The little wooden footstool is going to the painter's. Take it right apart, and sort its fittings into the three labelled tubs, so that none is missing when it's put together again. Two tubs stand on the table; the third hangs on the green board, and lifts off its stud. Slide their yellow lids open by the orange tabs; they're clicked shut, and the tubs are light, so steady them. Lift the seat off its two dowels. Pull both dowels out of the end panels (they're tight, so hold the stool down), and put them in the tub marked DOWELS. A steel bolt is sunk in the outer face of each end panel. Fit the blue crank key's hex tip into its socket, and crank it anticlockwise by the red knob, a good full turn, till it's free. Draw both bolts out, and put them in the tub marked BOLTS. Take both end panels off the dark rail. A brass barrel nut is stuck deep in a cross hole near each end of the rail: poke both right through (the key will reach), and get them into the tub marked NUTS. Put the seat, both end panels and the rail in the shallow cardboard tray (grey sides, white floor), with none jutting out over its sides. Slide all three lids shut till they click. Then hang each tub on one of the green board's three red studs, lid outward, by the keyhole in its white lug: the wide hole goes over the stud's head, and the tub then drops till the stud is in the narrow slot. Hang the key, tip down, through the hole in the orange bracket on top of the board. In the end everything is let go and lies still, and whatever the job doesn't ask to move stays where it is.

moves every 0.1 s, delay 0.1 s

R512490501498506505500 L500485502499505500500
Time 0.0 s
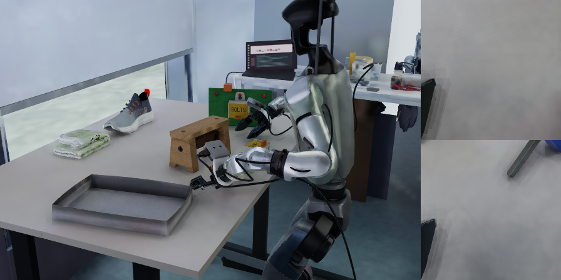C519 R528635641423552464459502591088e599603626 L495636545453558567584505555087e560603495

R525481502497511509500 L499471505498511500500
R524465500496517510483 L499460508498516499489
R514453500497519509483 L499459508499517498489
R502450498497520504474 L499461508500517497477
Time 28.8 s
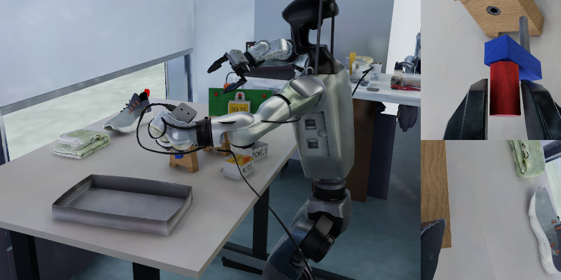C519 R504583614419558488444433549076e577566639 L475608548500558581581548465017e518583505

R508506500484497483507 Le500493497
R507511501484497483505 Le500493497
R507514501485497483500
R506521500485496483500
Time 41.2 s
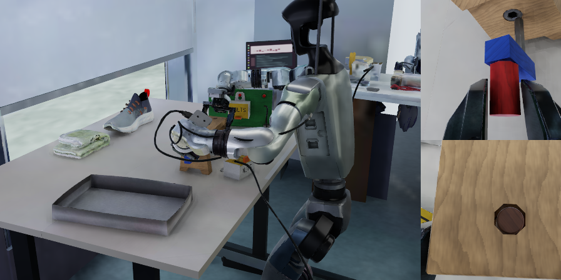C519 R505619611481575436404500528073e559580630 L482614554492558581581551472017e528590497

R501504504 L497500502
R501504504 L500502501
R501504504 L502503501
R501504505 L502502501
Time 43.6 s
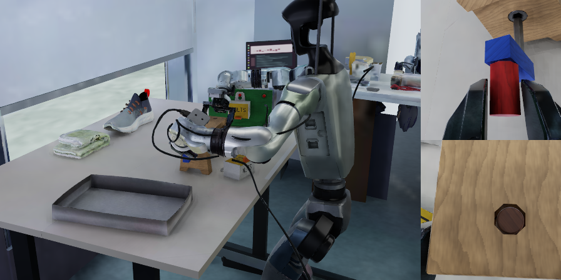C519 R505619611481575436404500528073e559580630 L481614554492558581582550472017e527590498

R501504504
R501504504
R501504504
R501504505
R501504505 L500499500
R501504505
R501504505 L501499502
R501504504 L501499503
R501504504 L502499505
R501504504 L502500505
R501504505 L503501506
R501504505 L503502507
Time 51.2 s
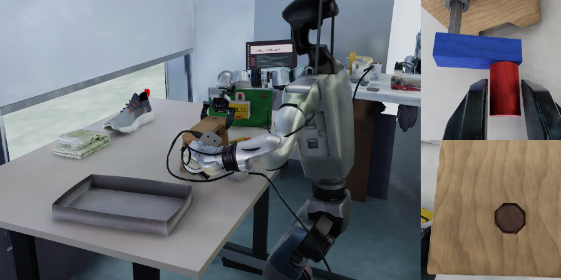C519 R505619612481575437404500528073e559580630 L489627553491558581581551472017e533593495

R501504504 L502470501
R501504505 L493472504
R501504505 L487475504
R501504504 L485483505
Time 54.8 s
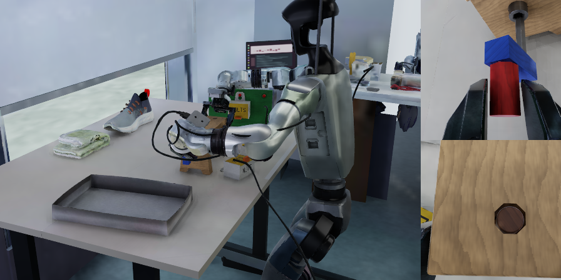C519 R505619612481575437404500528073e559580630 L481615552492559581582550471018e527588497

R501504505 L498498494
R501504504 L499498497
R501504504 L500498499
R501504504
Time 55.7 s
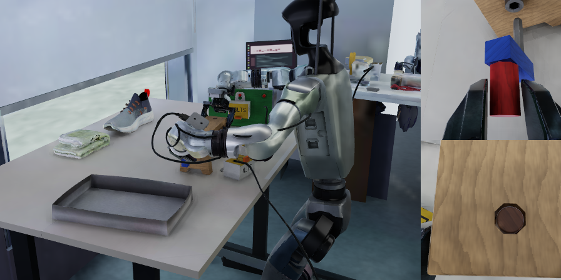C519 R505619612481575437404500528073e559580630 L481615549492559581582550472018e527588497

R501504504
R501504504
R501504504
R501504504
R501504504
R501504505 L499497495
R501504505 L499494490
R503502504501506499490 L500493479502495494490
R504501502501510499490 L500493471504491489490
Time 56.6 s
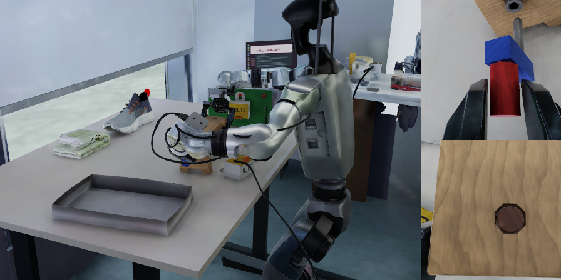C519 R505619612481575437404499528073e559580630 L481614548493558581583549472018e528588497

R505501501501513498490 L503494472507489484490
R506502498500513498490 L504493478509489484490
R505502497499513498490 L507494485510489484490
R505502496499513499490 L508493490510489484490
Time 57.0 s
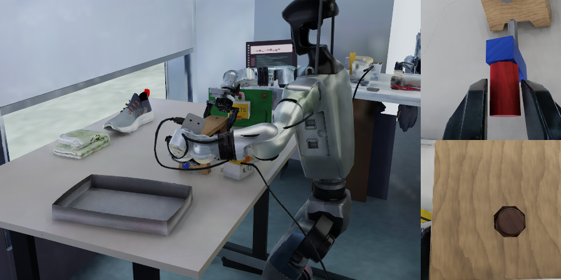C519 R506619612474577441408499538073e564579633 L482613540493553584592537485018e530587494

R503502496498509498490 L509492497511490484490
R501502497498505499490 L509490501512491484490
R500504498498503498490 L511490506512491484490e512490491
R500504498 L512491508512491484490e513489490
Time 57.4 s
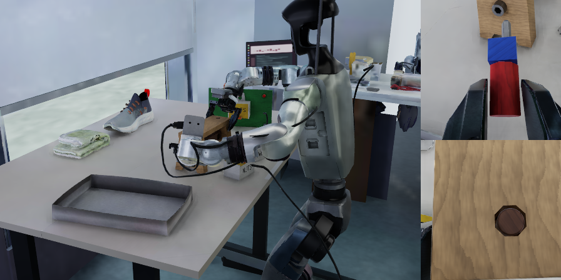C519 R507619612469577444412499547073e567579635 L485611537491543590599515503018e536586491

R500504499 L513490512512491484490
R500504499 L512489515513491485490
R500504499 L512488517512491485490
R500504499 L513488519512491485490
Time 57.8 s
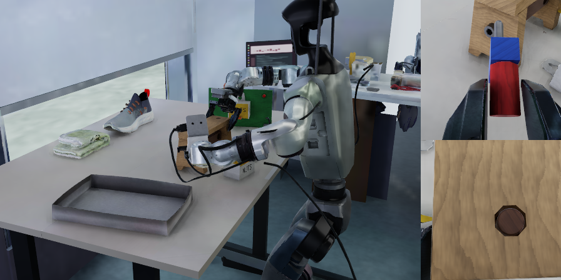C519 R507619612469577444412499548073e567579635 L490609540487532594599494515018e541582488

R500504499 L514489520512491484490
R500504499 L514488522512492484490
R500504499 L513488523512492483490
R500504499 L514489524511491483490
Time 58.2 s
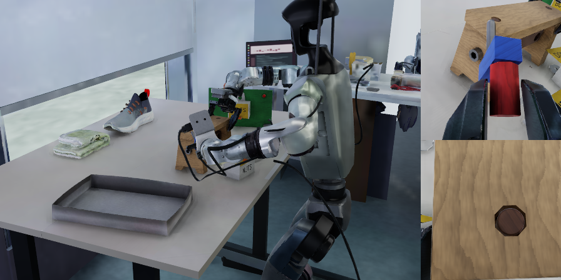C519 R507619612469577444412499548073e567579635 L493606546481522596594476524018e545581486

R500504499 L514489525511491482490
R500504499 L515489527511491482490
R500504499 L514490528510491482490
R500504499 L515492529509491482490
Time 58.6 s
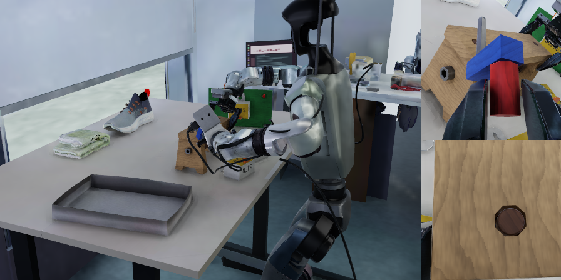C519 R507619612469577444412499548073e567579635 L497601556472512595582451530018e548582485

R500504499 L515493531508492481490
R500504499 L515492532509492480490
R500504499 L514493534508492479490
R500504499 L513494535507492479490
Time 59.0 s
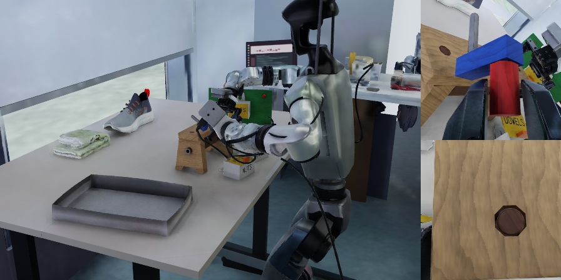C519 R507619612469577444412499548073e567579635 L500598565465509593568434532018e548585486

R500504499 L513497537505492478490e484536522
R500504499 L512500537504493477490e481543531
R500504499 L511503537501494478490
R500504499 L509507533499496481490
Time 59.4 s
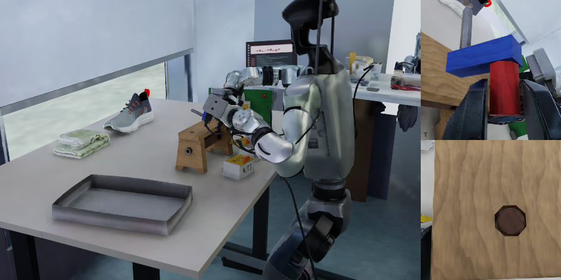C519 R507619612469577444412499548073e567579635 L502594580455509589544416531018e541599496

R500504499 L508508527498497484490
R500504499 L505509522497498488490
R500504499 L502508517497498491490
R500504499 L501506514497498493490
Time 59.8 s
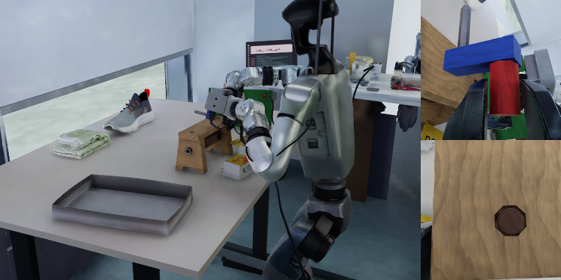C519 R507619612469577444412499548073e567579635 L504595590455518587527409532018e534608509

R500504499 L501504511498498495490
R500504499 L500503509499499497490
R500504499 L500503508499499497490
R500504499 L500501508499499498490e501507516
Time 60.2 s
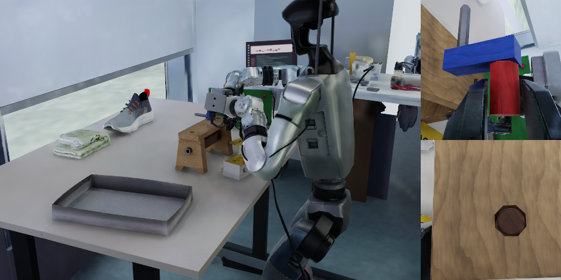C519 R507619612469577444412499548073e567579635 L504596594455524586519408535018e532610515

R500504499 L501500509499499497490e502507518
R500504499 L500500507
R500504499 L500499504
R500504499
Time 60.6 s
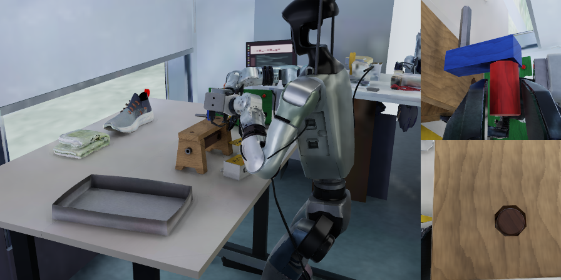C519 R507619612469577444412499548073e567579635 L503597596456526586514408536017e532611520

R500504499 L502499501
R500504499 L502498501
R500504499 L502498501
R500504499 L502498501
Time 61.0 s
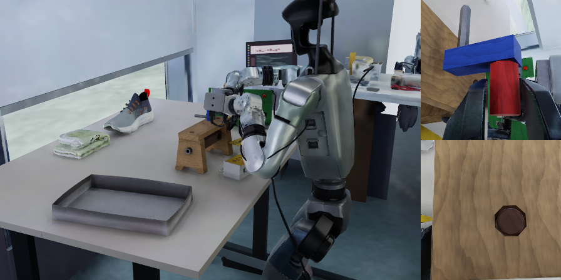C519 R507619612469577444412499548073e567579635 L503597597455527585515408537017e532611521

R500504499 L502498501
R500504499 L502498501
R500504499 L501499500
R500504499
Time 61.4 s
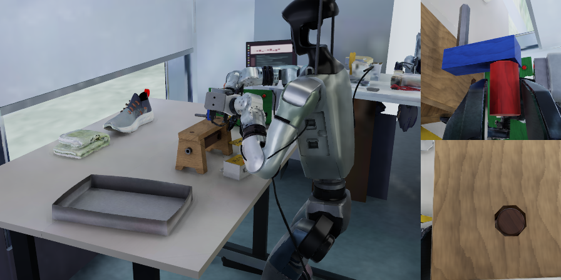C519 R507619612469577444412499548073e567579635 L504597597455526585516408536017e532612521

R500504499
R500504499
R500504499
R500504499 L502504499
R500504499 L505508498
R500504499 L506510498
R500504499 L508510499
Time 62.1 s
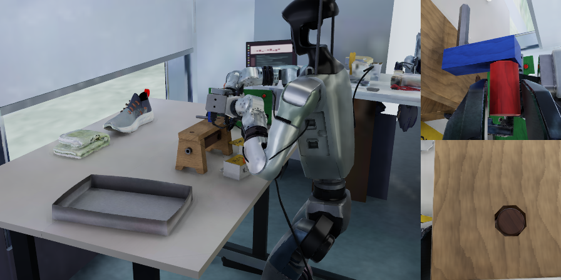C519 R507619612469577444412499548073e567579635 L505599596455526585515408537017e533612519

R500504499 L502507492
R500504499 L496504484
R500504499 L493507480
R500504499 L492511480
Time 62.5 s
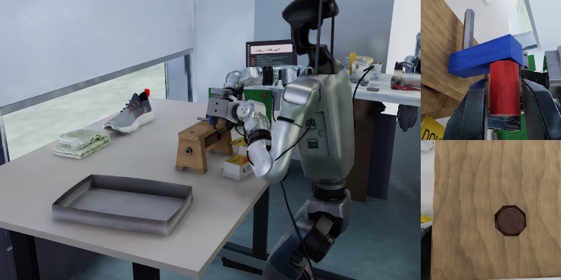C519 R507619612469577444412499548073e567579635 L505600594454524586518408535017e536612515

R500504499 L495510487499501497490
R500504499 L496512490499501497490e511500491
R500504499 L497510492e513502494
R500504499 L496509492
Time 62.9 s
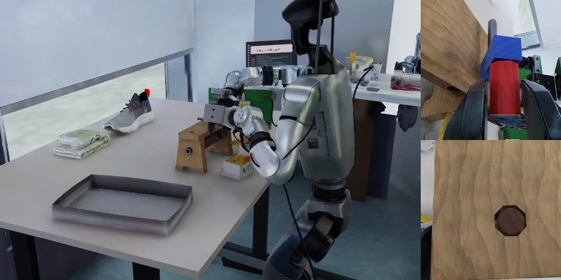C519 R507619612469577444412499548073e567579635 L503604588455526586516408536017e539610508

R500504499 L497507495
R500504499 L498508496
R500504499 L499507497
R500504499 L499507497
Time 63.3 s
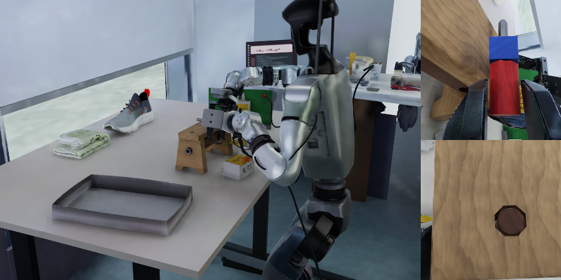C519 R507619612469577444412499548073e567579635 L502606586455525586516408535017e542610506

R500504499 L499508497e508503501
R500504499 L499507497e508504502
R500504499 L498507497
R500504499 L498507497
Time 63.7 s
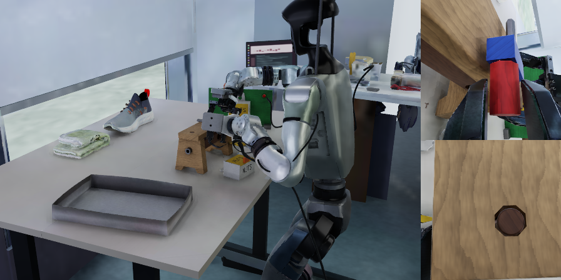C519 R507619612469577444412499548073e567579635 L502608585456525586515408535017e544610506

R500504499 L498507497
R500504499 L498504498499500500514
R500504499 L499504498499499499513
R500504499 L499504498499499499510e503502502
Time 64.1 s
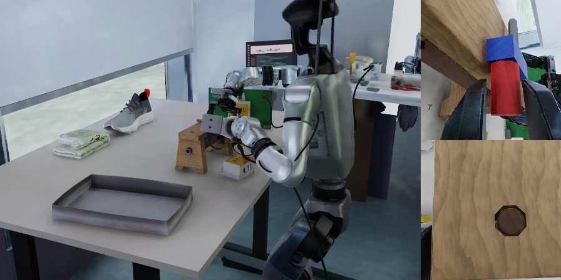C519 R507619612469577444412499548073e567579635 L502609585456525586516408535024e545610506

R500504499 L500503499
R500504499 L500502499
R500504499 L499503499
R500504499
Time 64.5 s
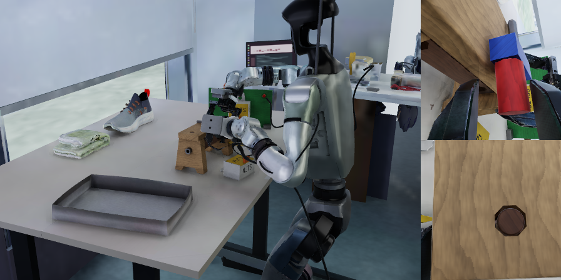C519 R507619612469577444412499548073e567579635 L501609585456525586516408535029e545611506

R500504499
R500504499
R500504499
R500504499
R500504499
R500504499
R500504499
R500504499
R500504499
R500504499
R500504499
R500504499
R500504499
R500504499 L502496498493500503500
R500504499 L504492495487500505500
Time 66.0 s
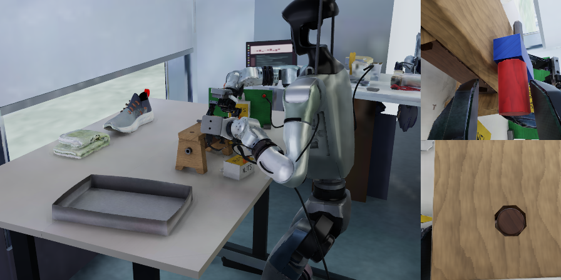C519 R507619612469577444412499548073e567579635 L501610584455527585515408537029e545611506

R500504499 L505488493483500507500
R500504499 L506487492483500507500
R500504499 L506488492483500507500
R500504499 L506490492483500507500
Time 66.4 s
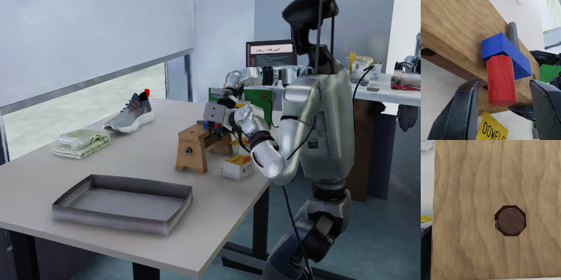C519 R507619612469577444412499548073e567579635 L502606582452539579523419554029e539608506

R500504499 L503487495491505510500
R500504499 L501483497499510513500
R500504499 L498481500504514514500
R500504499 L497479503507516514500e495460473
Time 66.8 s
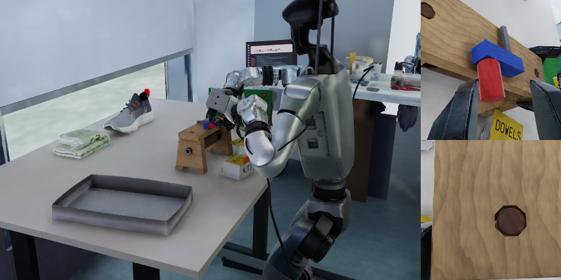C519 R507619612469577444412499548073e567579635 L503602580451541577535429561029e533602503

R500504499 L493481504506517513500
R500504499 L490484503504516514500
R500504499 L489487504501517514505
R500504499 L488492503499517515506
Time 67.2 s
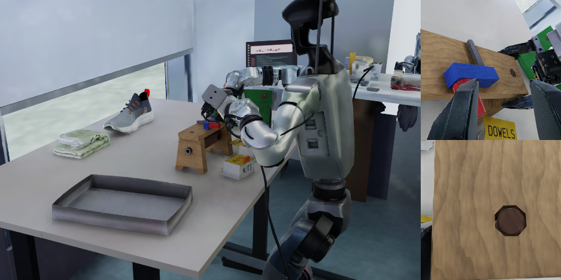C519 R507619612469577444412499548073e567579635 L502596582461527588558433546029e532592496

R500504499 L487496503497517515511
R500504499 L486500503496517515508
R500504499 L485505503494517514512e486496510
R500504499 L485509502493516513509e485498512
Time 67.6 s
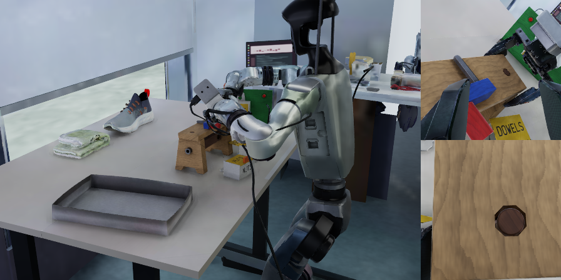C519 R507619612469577444412499548073e567579635 L499593584479523595578445531041e528588496

R500504499 L485511500491516513512
R500504499 L486512499490516513509
R500504499 L486512499489515512512
R500504499 L485513498489515512509
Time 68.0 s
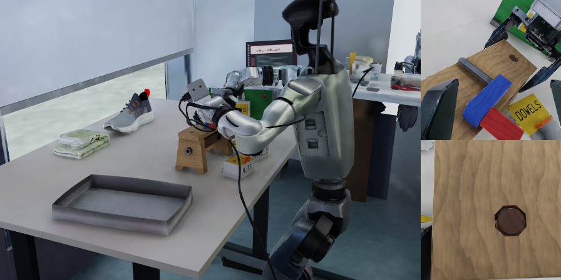C519 R507619612469577444412499548073e567579635 L496597586499530595591461513058e522586502

R500504499 L486513497488515512512
R500504499 L485513495488514512508
R500504499 L486511494488514512512
R500504499 L487510494488514511509
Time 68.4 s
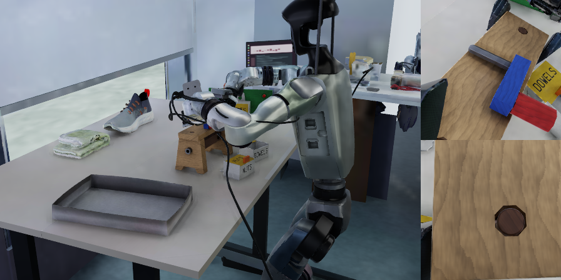C519 R507619612469577444412499548073e567579635 L494601586514543589597475497072e516583507

R501504499 L487507493488514512511
R500504499 L487506492488514512507
R500504498 L487504490489515513500
R500504499 L488503490489515513500
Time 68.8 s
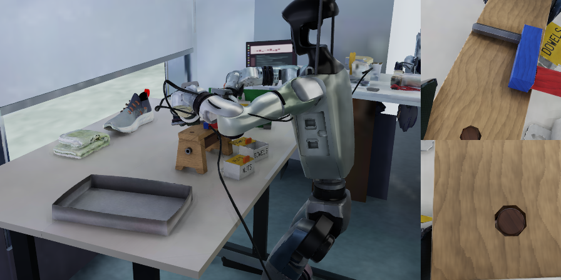C519 R507619612469577444412499548073e567579635 L492605585525558578597485480084e512579513

R500504499 L488500489490514513500
R500504499 L489498490491513512500
R500504499 L490497492493509509500
R500504499 L490496493495508509500
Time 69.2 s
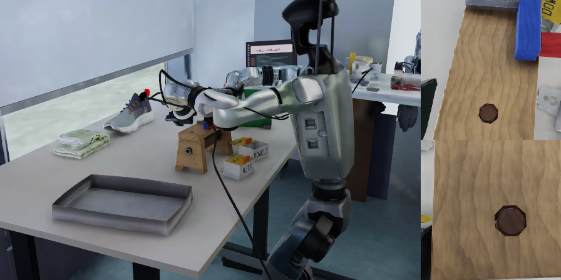C519 R507619612469577444412499548073e567579635 L490606581530570565593494464084e510576518

R500504499 L490494493495508509500
R500504499 L490492494495509510500
R500504499 L491493496497506508500
R500504499 L493494498499503505500
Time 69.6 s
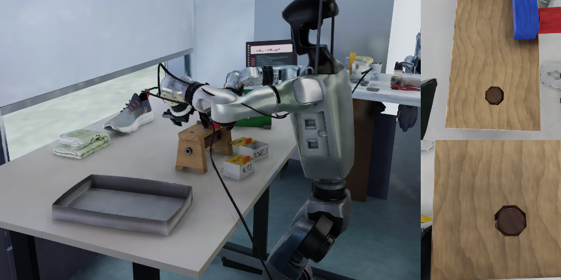C519 R507619612469577444412499548073e567579635 L488607579531577556589498454084e509574520

R501504499 L495493500
R500504499 L495492501
R500504499 L495492502502499502500
R500504499 L495491502502499502500
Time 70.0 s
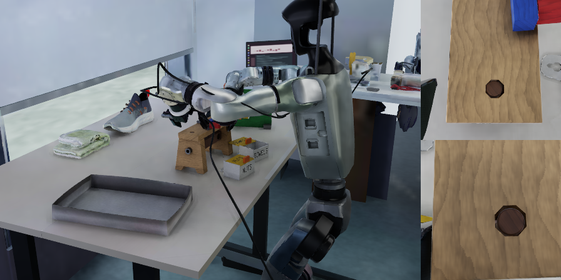C519 R507619612469577444412499548073e567579635 L488607578531579553587498452084e509574521

R500504499 L497493501
R501504499 L498496501
R500504499 L499498500
R500504499 L499498500
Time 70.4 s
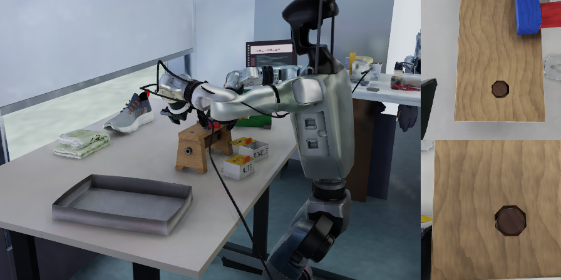C519 R507619612469577444412499548073e567579635 L487605579530578555588500452084e509574521

R500504499
R500504499
R501504499
R501504499
R500504499 L502506504
R500504499 L503513508
R500504499 L506518511
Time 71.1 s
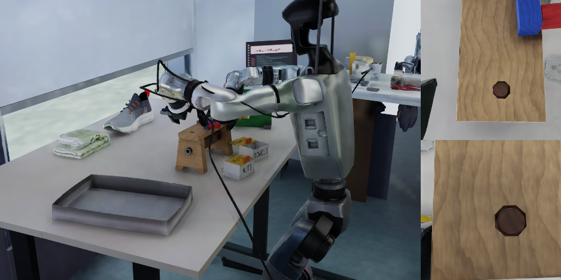C519 R507619612469577444412499548073e567579635 L487606579529578555588501452084e509574521

R501504499 L507520512
R501504499 L505516508
R500504499 L503513505
R500504499 L502510503
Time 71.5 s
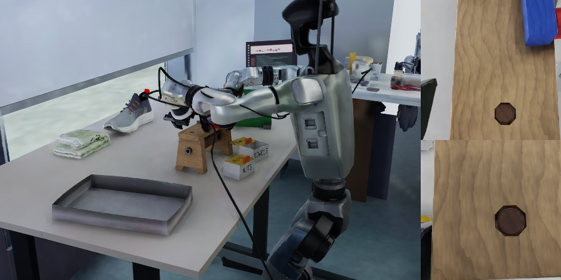C519 R507619612469577444412499548073e567579635 L489611582529578555588501452084e509576522

R500504499 L503510503
R500504499 L502507502
R501504499 L502505501e500497500
R500504499499501499514 L502504501500501500460e500496500
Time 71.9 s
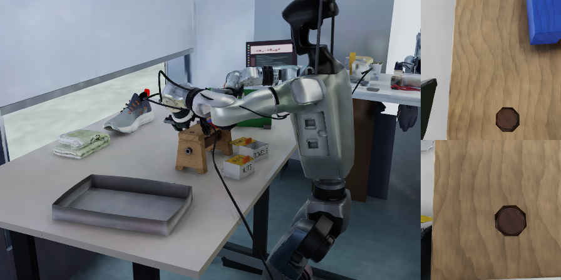C519 R507619612469577444412499548073e567580635 L489613583529578555588501453084e509577523

R500504499499501499514 L503502501500501499460
R501503499499501499512 L502501501501500499460
R498495499 L501501501501500499460
R498494499 L502501501501500499460
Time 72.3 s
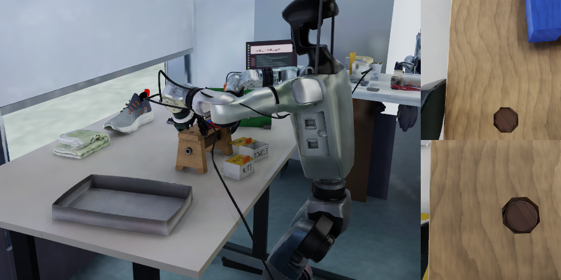C519 R508622611470577444413501549086e567580635 L489614583529579554588501452068e509576522

R498495500 L502501501500500499460
R498496499 L501501501
R501491503
R504485508
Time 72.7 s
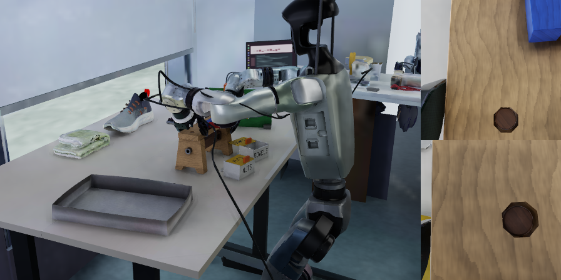C519 R508621612469577444413500549087e568580635 L489613583529578555588501452068e509576522

R508475512
R510469513
R507478508
R507479507498504501500
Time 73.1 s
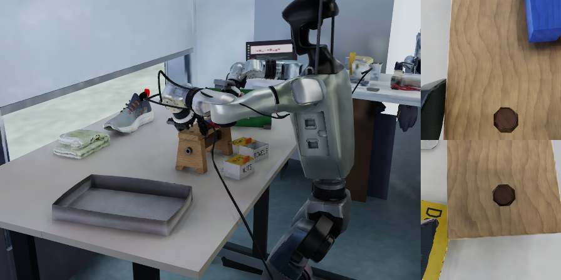C519 R510612616468577445413499550087e571575637 L489613583529578555588501452068e508576522

R508475510496509503500
R508469511494514505500
R506471507491517505500
R503479501490518504500
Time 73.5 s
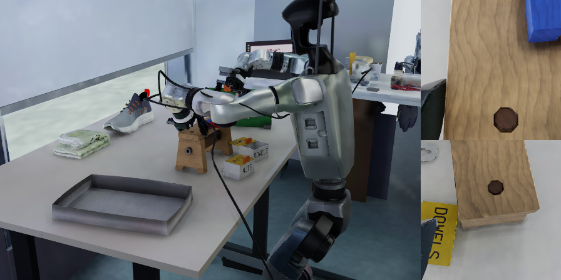C519 R512603620458573446420498560087e576572639 L489613583529578555588501452068e508576523

R501486497489518504500
R499494492488518503489
R498498489488518503489
R497501486488518503486
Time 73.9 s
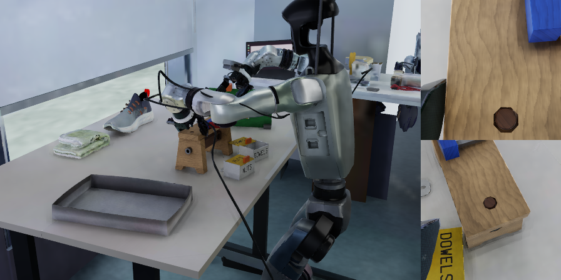C519 R513599620444565449434502575082e582572640 L489613583529578555588501452068e508576523

R496503485488518503491
R496504483487518502488
R496505480486517502492 Le500495499
R497506479486517502488e504526495 Le500494499
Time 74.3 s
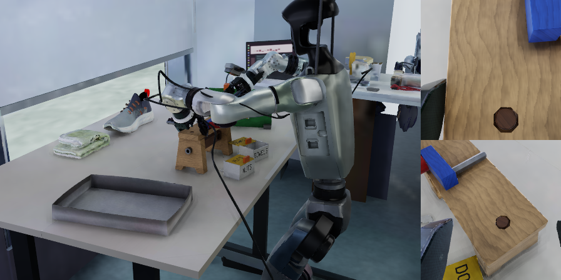C519 R511601614430555455455514588064e586577640 L489613583529578555588501452068e508576523

R497505479486517502491e503529494
R498503480487518502488
R498502480488518501492
R500502478487518500488
